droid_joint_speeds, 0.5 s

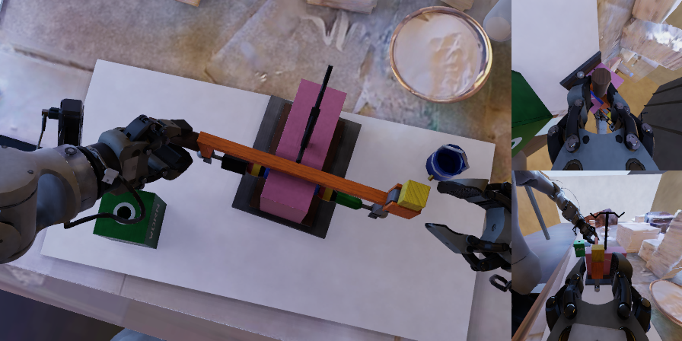R joints -4 -36 -34 -78 -55 -41 -74, 380 -133 212, -1 99 17, 100 1 1, 45. L joints 62 -12 -31 -132 -91 5 24, 363 183 131, 64 -44 -62, 71 3 70, 23. Camera 222 25 864, 18 7 -98, 36 -93 0

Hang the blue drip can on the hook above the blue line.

[0.26, 0.25, -0.12, -0.14, 0.60, 0.10, 1.26, 0.73, 0.00, 0.00, 0.00, 0.00, 0.00, 0.00, 0.00, 1.00]
